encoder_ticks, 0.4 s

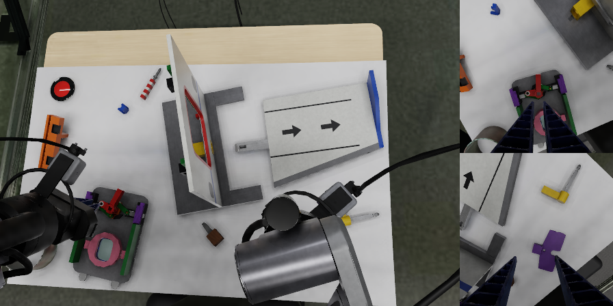R joints 17 -18 16 -138 -7 98 -22, 176 -218 111, 19 -5 -98, -75 -66 -11, 57. L joints -17 54 -57 -138 17 81 39, 214 150 126, 31 -13 -94, -42 -91 -1, 15. Camera 155 -203 856, 21 13 -97, 3 -99 -13
2244,1840,2234,479,1967,3161,1797,57,1859,2665,1401,474,2246,2970,2494,15

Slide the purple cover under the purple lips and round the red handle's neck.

2178,1882,2223,584,1902,3222,1970,57,1861,2665,1401,473,2246,2970,2494,14
